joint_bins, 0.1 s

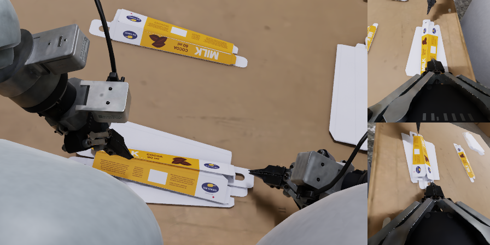R joints 5 41 -96 100 35 4 12, 370 -34 36, 36 69 -63, 93 -21 30, 0. L joints 18 -30 47 -90 -24 2 46, 360 148 51, -1 -64 -77, -100 3 0, 0. Camera -50 191 844, 51 -12 -85, 7 -98 18

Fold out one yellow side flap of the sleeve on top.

128 128 128 128 128 128 128 0 128 128 128 128 128 128 128 0
